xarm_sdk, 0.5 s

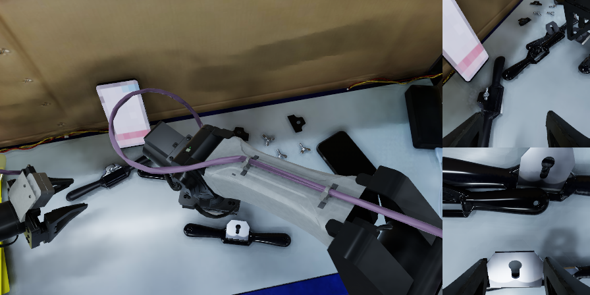R 315 22 58, 9 -9 -99, -35 -94 5, 43. L 354 269 111, 36 -82 -44, -92 -40 1, 50. Camera 112 50 739, 41 -8 -91, -19 -98 0
right.set_servo_cartesian([315.2, 21.9, 58.3, 177.1, -6.5, -20.0])
right.set_gripper_position(409)
left.set_servo_cartesian([353.5, 268.7, 110.6, 179.1, -63.9, -65.6])
left.set_gripper_position(470)

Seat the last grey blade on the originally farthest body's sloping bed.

right.set_servo_cartesian([316.6, -38.6, 92.8, 180.7, -25.5, -13.9])
right.set_gripper_position(366)
left.set_servo_cartesian([353.5, 268.5, 110.6, 179.2, -63.9, -65.7])
left.set_gripper_position(468)
